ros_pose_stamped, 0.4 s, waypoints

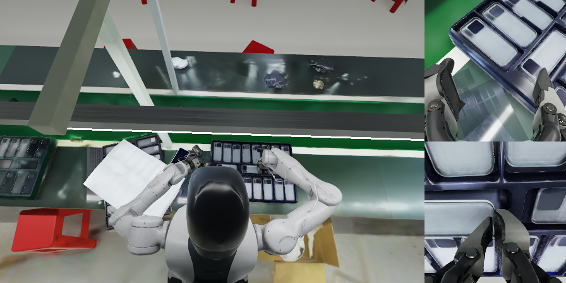R 375 -320 65, -1 0 -100, -2 -100 0, 1. L 414 46 148, 55 -68 -49, -75 -66 7, 79. Camera 54 9 1323, 37 0 -93, 3 -100 1
right_pose: {position: {x: 0.3754, y: -0.3202, z: 0.0654}, orientation: {x: 1.000, y: -0.012, z: -0.004, w: 0.002}}
right_gripper: {position: 0.0013}
left_pose: {position: {x: 0.4141, y: 0.0465, z: 0.1481}, orientation: {x: 0.793, y: -0.338, z: 0.449, w: 0.236}}
left_gripper: {position: 0.0795}

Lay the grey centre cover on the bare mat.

right_pose: {position: {x: 0.3771, y: -0.3218, z: 0.0864}, orientation: {x: 1.000, y: -0.013, z: 0.000, w: 0.001}}
right_gripper: {position: 0.0000}
left_gripper: {position: 0.0799}
